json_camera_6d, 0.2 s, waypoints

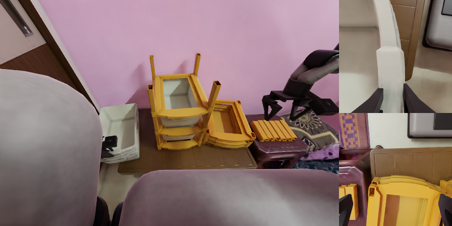R 399 16 431, 0 86 52, -100 0 0, 89. L -270 190 556, 40 49 77, 19 78 -59, 18. Base. Camera 721, -1 -69 -72
{"right": {"position": [0.399, 0.016, 0.431], "rotation": [-0.001, 0.517, -0.856, -1.000, 0.004, 0.003], "gripper": 0.089}, "left": {"position": [-0.270, 0.190, 0.556], "rotation": [0.896, -0.383, -0.227, 0.186, 0.785, -0.591], "gripper": 0.018}, "base": [0.000, 0.000, 0.000]}

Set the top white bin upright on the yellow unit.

{"right": {"position": [0.399, 0.016, 0.431], "rotation": [-0.003, 0.517, -0.856, -1.000, 0.003, 0.005], "gripper": 0.089}, "left": {"position": [-0.266, 0.172, 0.532], "rotation": [0.896, -0.377, -0.235, 0.169, 0.778, -0.605], "gripper": 0.007}, "base": [0.000, 0.000, 0.000]}
